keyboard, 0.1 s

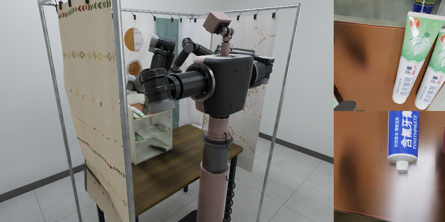R -93 408 1372, -52 80 29, 64 15 76, 105. L -92 439 1219, -29 92 28, -71 0 -71, 106. Camera 805, 0 34 94, 100 0 0

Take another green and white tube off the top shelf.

R> d4 r2 s5 k1 q2 l1
